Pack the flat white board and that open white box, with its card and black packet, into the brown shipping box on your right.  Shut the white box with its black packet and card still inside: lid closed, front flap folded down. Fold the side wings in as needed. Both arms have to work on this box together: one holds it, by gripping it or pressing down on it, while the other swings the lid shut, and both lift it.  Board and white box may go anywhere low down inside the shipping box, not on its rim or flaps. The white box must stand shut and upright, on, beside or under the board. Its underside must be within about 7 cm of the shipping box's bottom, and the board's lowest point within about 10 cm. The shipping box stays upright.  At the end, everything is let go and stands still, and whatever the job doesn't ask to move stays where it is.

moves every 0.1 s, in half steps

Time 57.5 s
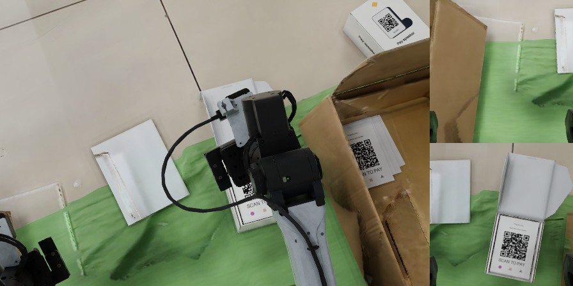C573 R506743326477588542589501546098 L417743277479589540590501543098

R483522507495500497485 L507524517498498492486
R464544512489500494485 L513548534495494484486
R449564518484500491492 L518568551494492477492
R464554517488502493500 L513554543497492480500
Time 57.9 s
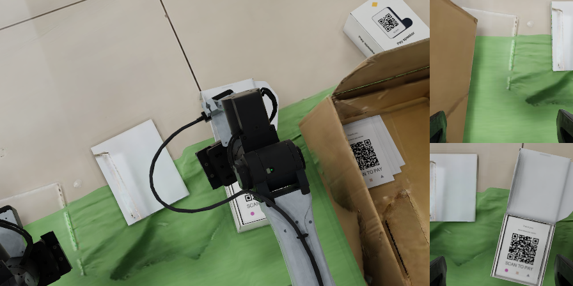C573 R500749327478591536587502549084 L419750281485592536590497544085

R469552520489506494485 L512550545500488479485
R466552520490506493485 L516548550502488479485
R455562521487504491491 L523562558501488473492
R465554518488504493500 L518550546501490478500
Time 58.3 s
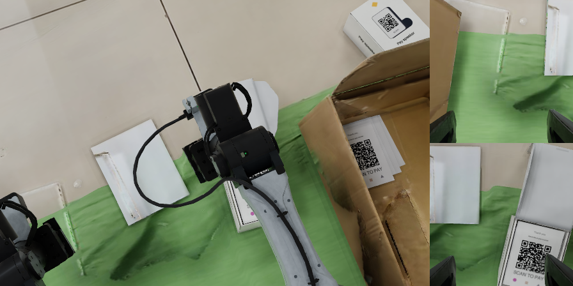C573 R494757329481593530587502549069 L421759288493594534587489548070

R470556518488506493485 L518550546499490477485
R470556518490506493485 L521550550502490476485
R457568520487504491492 L528564558499490472492
R469558515488504493500 L524554545499492477500
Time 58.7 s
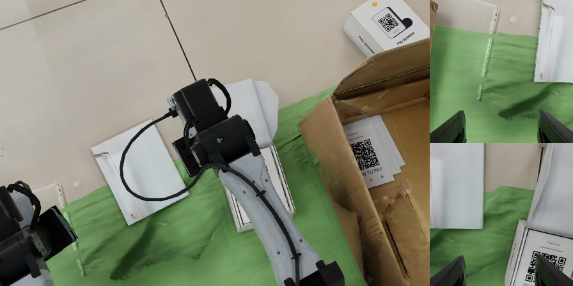C573 R488766332484596524587502549055 L423768295501595532583482552056

R471560516488506493485 L523552546500490475485
R473560517488506493485 L523552549500490475485
R463570518487504491491 L529566556498488470492
R473560513487504491500 L526554544497492476500
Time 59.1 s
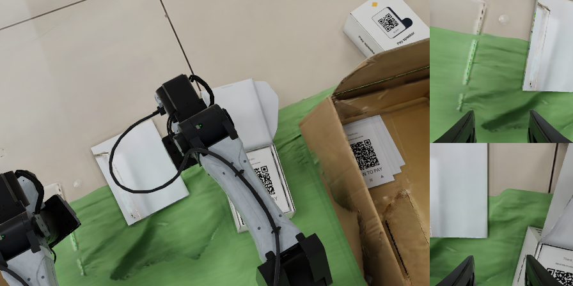C573 R483775335487597518588503548040 L426777301510595530578474556041

R472558514489504492485 L526554544498492474485
R471556516489504492485 L526552548498490474485
R462566520486504492491 L530566555497490469492
R469552515489502494500 L527554542495492475500
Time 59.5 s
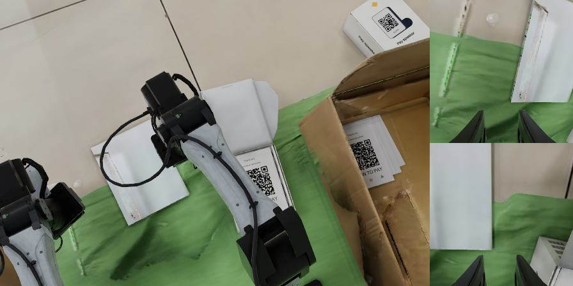C573 R478786338491599511588503547025 L428786308519594529573467560026

R471550516489502494485 L527552542498492474485
R471548516489502494485 L530550546498490474485
R464562521486502492492 L532564554497490469492
R473552513488502493500 L528554540495492475500
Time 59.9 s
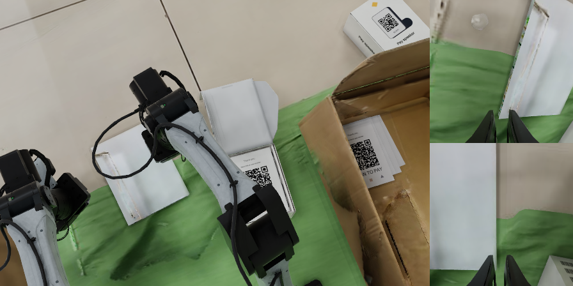C573 R473794341493600507588503547011 L431796314528592527566461564012

R489554508482502495489 L527548542497492476488
R502548505481502497489 L525536543501492478488
R506550510481502497500 L524540545501494478500
R509552505480500496500 L522542539500494479500
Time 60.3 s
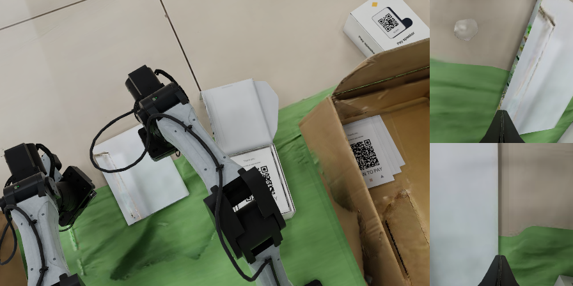C573 R472802344495600501589504546000 L433804319535590527560457567000

R512534499484500496500 L520524527500496484500
R506526497489498499500 L516516520501498489500
R503522490494498499500 L515514515502498492500
R503526490494498499500 L514520512501500494500
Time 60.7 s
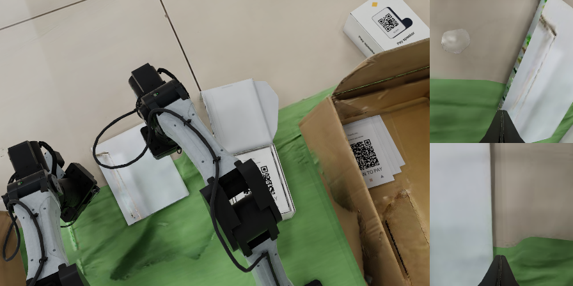C573 R472806345495600499589505546000 L434806322536589529558454567000

R505530487492500498500 L515526506499500493500
R505532487490500497500 L518530501496500491500
R505532487490500497500 L518532496494500490500
R506536485490500497500 L518532496494500490500
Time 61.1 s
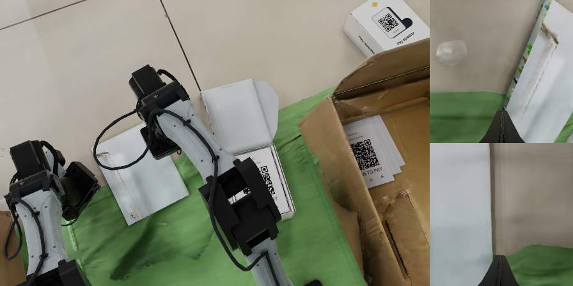C573 R472808346495600499588505546000 L434809324536588530558454567000

R508536481490500497500 L519530494495500493500
R508530481490500497500 L519524494495500493500
R506522485490500497500 L519518494495500493500
R506518485490500497500 L516514495495500493500
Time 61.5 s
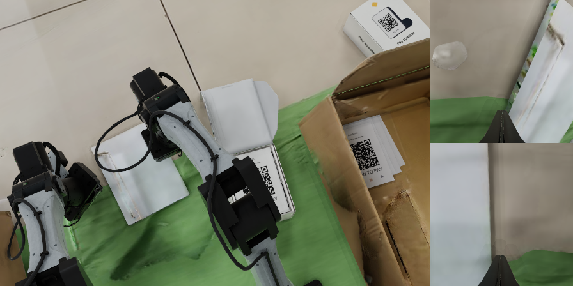C573 R472810345495600499588505546000 L434811324536588530558453567000

R508516486490500497500 L515514494495500493500
R508516486490500497500 L514514491493502492500
R509516484490500497500 L515514490493502492500
R509516484490500497500 L515514490493500492500
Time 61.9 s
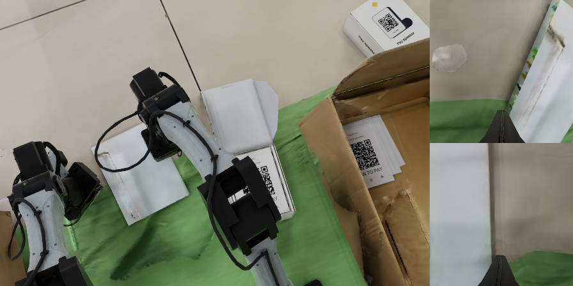C573 R472810345495600500588505546000 L434811324536588530558453567000

R509516484488500496500 L515510490493500492500
R510516482488500496500 L515510490495500493500
R510516482488500496500 L514510491495500493500
R510514482488500496500 L515510490495502493500
R510514482488500496500 L515508492495502493500
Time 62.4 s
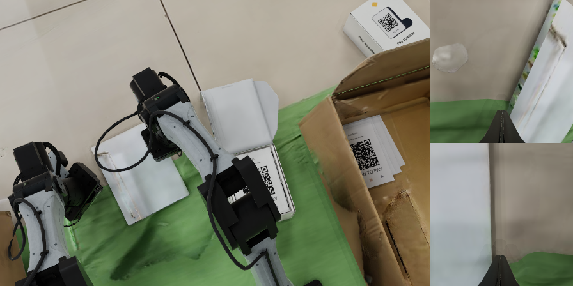C573 R472811345494600499588505546000 L434811324536588530558453567000

R510514482489500494500 L515508492495500493500
R509514484489500494500 L514508491495500493500
R509514484491500495500 L514508491495500493500
R509514484491500495500 L514508491495502493500
R509512484491500495500 L514508491495502493500
R509514484491500495500 L515508492495500493500
R510514482491500495500 L515508492495500493500
R509514484491500495500 L515508492495500493500
R510514482491500495500 L514508491495502493500
R511512483489500494500 L515508492495502493500
R511512483489500494500 L514508491495502493500
R510512482489500494500 L514510491495500493500
R510514482489500494500 L512510491494500494500
R511518483493500496500 L514516491494500494500
R511524483496500498500 L513520493494502494500
R511530483500502500500 L513526493494502494500
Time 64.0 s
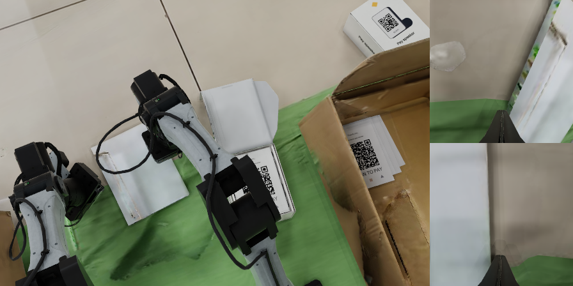C573 R472813344495600499588505546000 L435812324537588530558453567000

R511526488504502502500 L512528495494502494500
R505514496509502505500 L511528497496502495500
R504514500511502506500 L511528497496502495500
R496512495507502504500 L513524498496502495500
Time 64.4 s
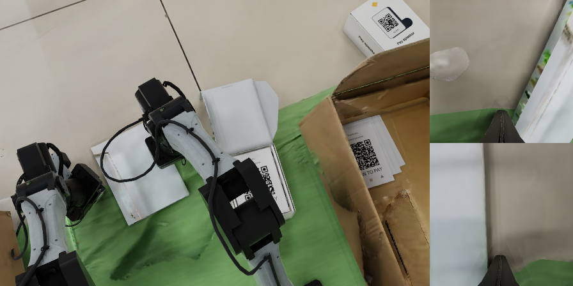C573 R473815344492600503588505547000 L435815324537588529558453567000

R489510487 L514520496496502495500
R477508483 L514516496496502495500
R468504478 L515516494496502495500
R460504474494502511500 L523516499496500495500
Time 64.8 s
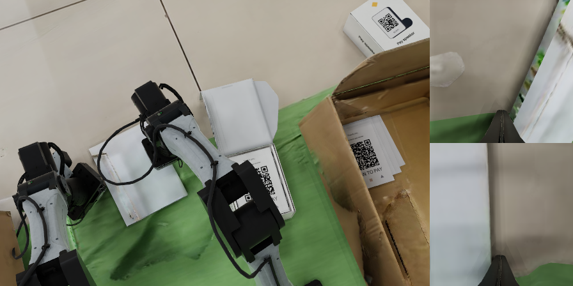C573 R471815343492599506589505546000 L435815325537588530558453566000

R460502469485502519500 L533514502494500494500
R456500463477502533500 L538510505494500494500
R446498457472500544500 L545506509496502495500
R437492452467498553500 L547498510496504495500
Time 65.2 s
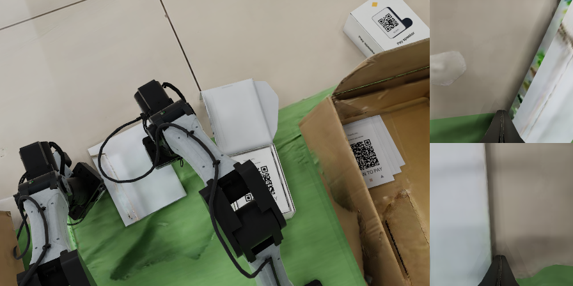C573 R470815343486599503590512543000 L436815325536589529556454569000

R430486449464496558500 L551488511498506495500
R418474442464494567500 L542488507499508493500
R404462437463490573500 L532486499500508491500
R396450432464490579514 L522486496501508489500
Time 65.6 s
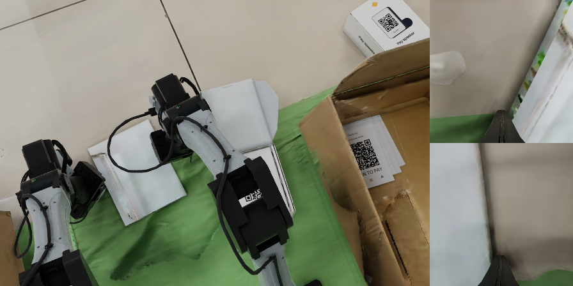C573 R470815344470595497588529537001 L435815325533590529557457570000

R387440427463488585507 L515486492501508489500
R386430425465490590511 L513486489502510488500
R392424426467492591506 L521488491501512485500
R399412430470494593517 L524490490502512483500
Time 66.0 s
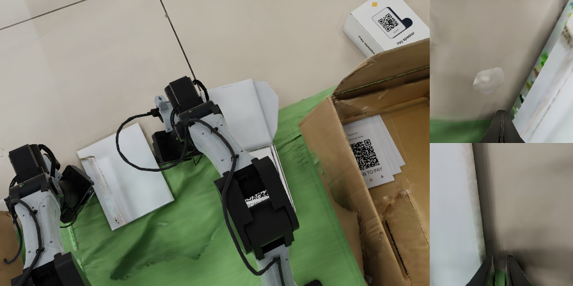C573 R465814341448585492580552531014 L428815323530591529557459571000

R399406434473494592512 L527490492503514481500
R402400438470490593520 L535494494503514481500
R404396441469486590514 L542498498504514480500
R408396439466482588521 L550502500503514477500
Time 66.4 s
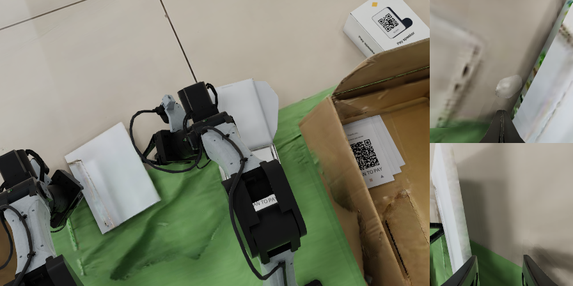C573 R459808341425565493563575523038 L423815321528592529557460571000

R415400431463478585514 L553506499503516477500
R413402417461476581517 L551510498502514476500
R417410410459476571510 L549514497502514476500
R452414429468478551506 L544514494500512475500
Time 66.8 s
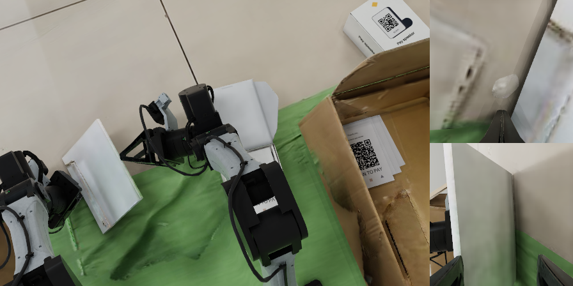C573 R450795336407532484530594514058 L423815321529591530559459569000

R489414458477482531500 L539514491500510475500
R512430482484488517500 L535514489498508478500
R505440487490492510500 L527514487495508484500
R488450484497494510500 L521514486495506488500
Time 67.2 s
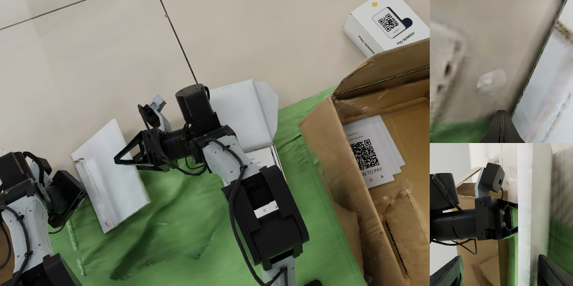C573 R449789333405524478523597508058 L425815321535588531558453567000

R477484479506494494481 L517514484494504490500
R474514477513494480481 L515514485493504492500
R484536483518496467469 L515514485493504492500
R498548495521498461479 L515514485493504492500
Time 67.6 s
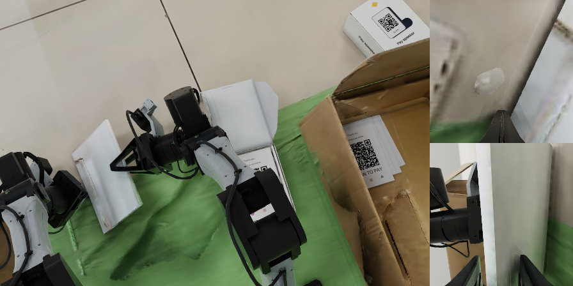C573 R446791330408533477530594513026 L426815321536588531558453566000

R516556504522498460469 L515514485493504492500
R524564506521498457479 L515514485493504492500
R515548494512494470485 L519514485491504491500
R497516485504490488493 L529514488491506491500
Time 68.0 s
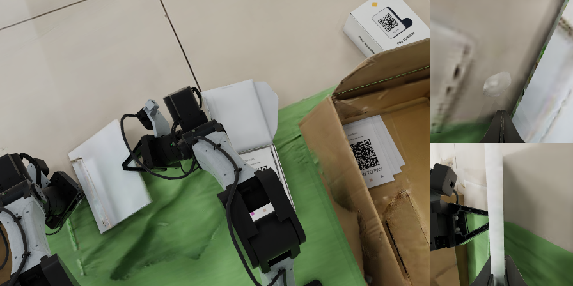C573 R449798333416552484548585522008 L424815321535588532558453567000

R507492490497492501493 L516488483491504491500
R520474497492494507493 L505462478491504491500
R530458503490494515493 L495436475493504492500
R536440508487494520493 L482416479498504495500
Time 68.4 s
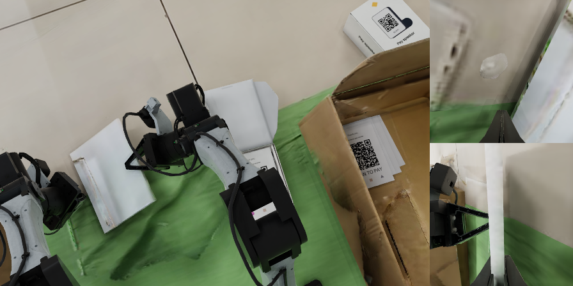C573 R452796334415550482547586522008 L425812319539588528558454567000

R526450503488494518493 L483430484
R511464492490494515493 L489446487
R499482481490492510493 L499462490
R495488479491494509493 L500464496
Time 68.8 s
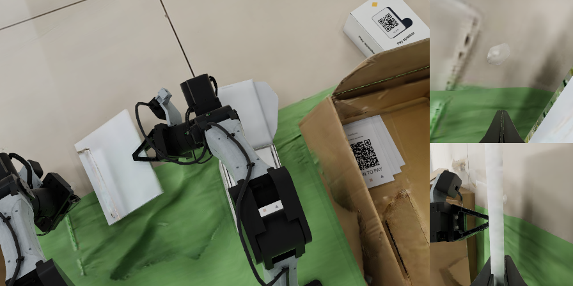C573 R455792336413547482543588520008 L424809317540588526557454568000

R495488484493494508493 L499464502506500501500
R496488486493494508493 L498464504507500504500
R496490486493494508493 L497464505507500504500
R496490486493496505493 L495464504507500504500
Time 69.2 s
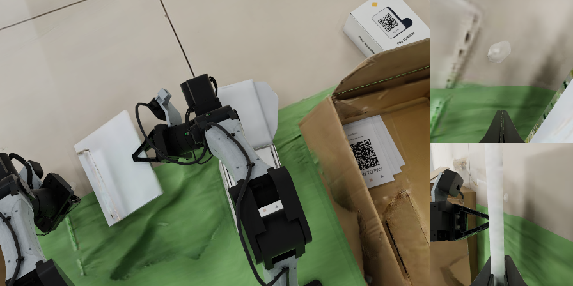C573 R455792336413546482542588521008 L424809317541588525557454568000

R496490486493496505493 L494464503507500504500
R496490486493496505493 L494464503507500504500
R496490486493496505493 L494464503507500504500
R496490486493496505493 L494464503507500504500
R496490486493496505493 L493464505507500504500
R497490489494496506493 L494466506507500504500
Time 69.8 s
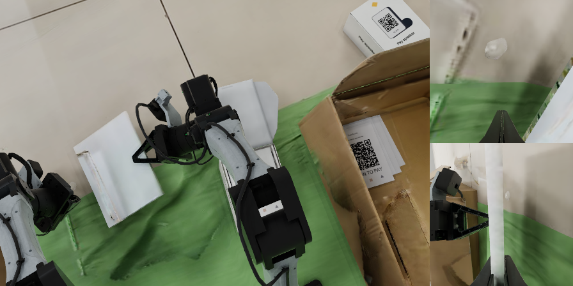C573 R455791335413545480542589519008 L424807317540588526557454568000

R495492493497496505493 L497476505506500501500
R496494495 L499488502
R496496498 L500492500
R497496501 L499492502
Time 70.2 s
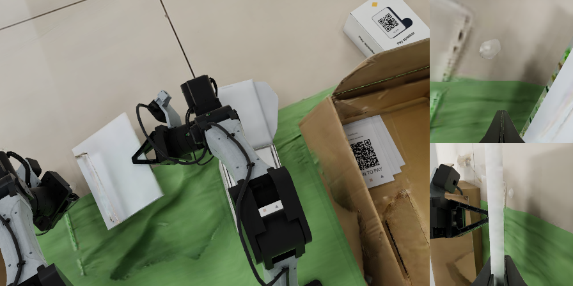C573 R455791334412544479540590518008 L424805317540588527558453567000

R497498501 L499492502
R497498501 L499492502
R497498501 L499492502
R497498501 L497492501
R497498501 L499492502
R497498501 L497492501
R497498501 L497492501
R514474503503508504493 L499484497502500501520
R529448505505516507493 L499476493502500501520
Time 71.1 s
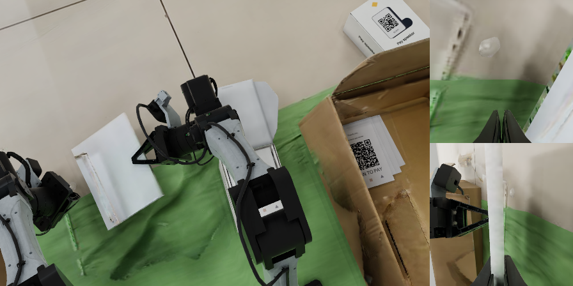C573 R455790334412543479540590518008 L424805317540588527557453567012

R546426507509526509493 L500468491502500501514
R542426507509524509493 L500470491
R543422514510526510493 L499468490504500502520
R543426512509526509493 L499470488502500501520
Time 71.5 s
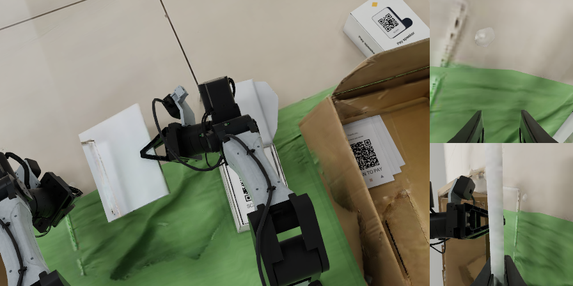C573 R461779334409540491538591518007 L424801316540588527558453567034

R553426508506528510493 L500468487502500501511
R544436510507524508493 L501474489
R543432509509524509493 L501472489502500501520
R544434508509526509493 L501470489502498501520
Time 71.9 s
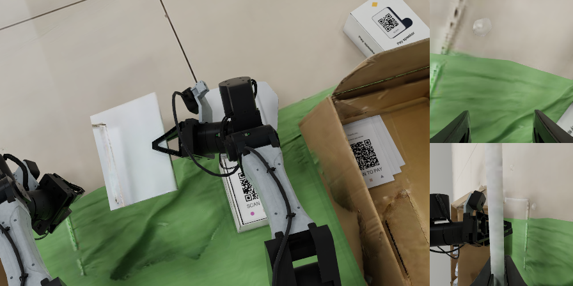C573 R468769335407536503536592517007 L425798314540588527558453567053

R553428508508530511493 L500468487500498500511
R544436510509526509493 L499472488
R543432512509524509493 L499472488500498500520
R544434510509526509493 L500472487500500500520
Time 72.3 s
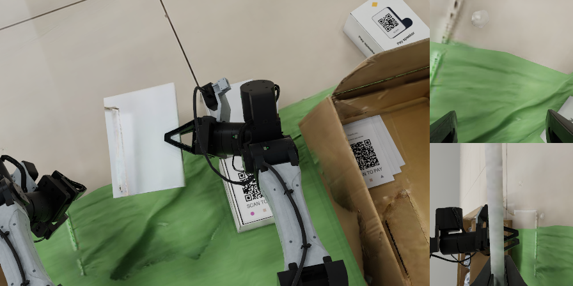C573 R475759336406531515534593516007 L425794312540588527558453567073

R554426509509530509493 L500468487502500501511
R545436509510526507493 L499472488
R545434509510526507493 L501470489502500501520
R548436512509528509493 L501470489502500501520
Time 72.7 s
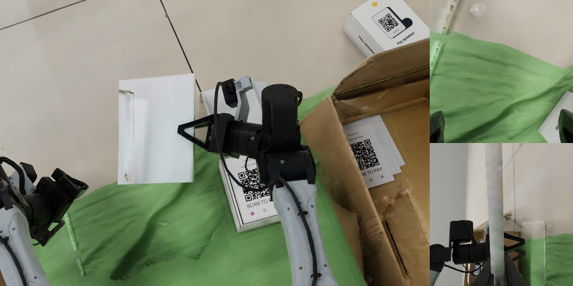C573 R482749337407527527531594515007 L426790311540588527558453567093

R556424514510532510493 L502468488500500500511
R546432511512526507493 L501474489
R548432512512528507493 L500482491
R554428513511530508493 L498490495
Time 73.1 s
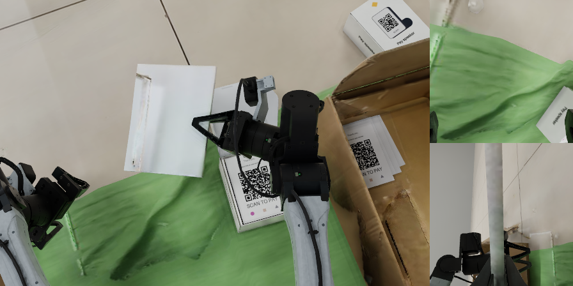C573 R487742337410523536529595513007 L426787310540588527558453567098

R566414517516534509493 L497494496
R551424514517528507493 L496494498
R556424510519528506493 L496494498
R564430507517530507493 L496494500
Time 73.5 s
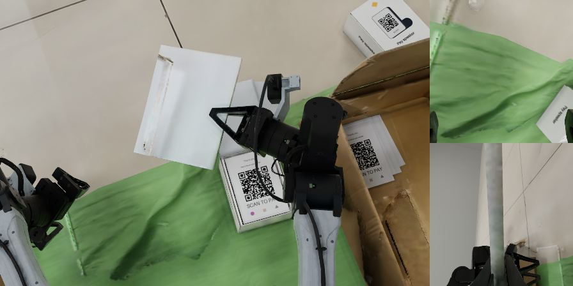C573 R497733338415517549526596512007 L427787309540588527558453567098

R578428508516536509493 L496494500
R584428504514532508493 L496494500
R586432501511528506493 L496494500
R587438499507526504493 L496494500
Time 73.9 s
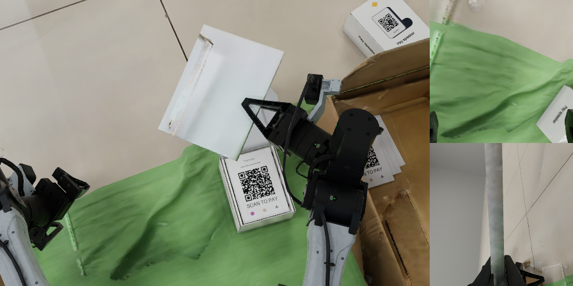C573 R510724339423512563524596511007 L427787309540588527558453567098

R588454493503524504493 L496494500
R587472490498522504493 L496494500
R592484490498520504493 L497496501
R565492494499514502493
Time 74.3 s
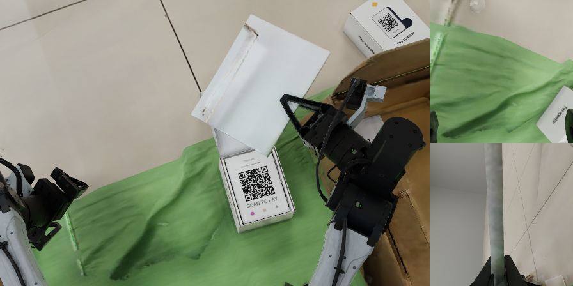C573 R525719338431511571523597508007 L426787309540588527558453567098

R565494494499514502493
R570494492499514502493
R585490489500518500493
R572492493499516497493
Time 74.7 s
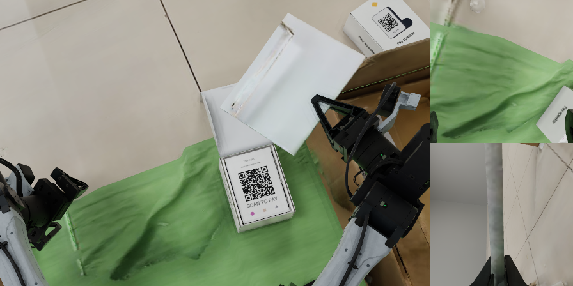C573 R537718337437510577521598504007 L426787309540588527558453567098

R567496490498514499493
R570498488497514501493
R585498487497518501493
R569502490497516501493
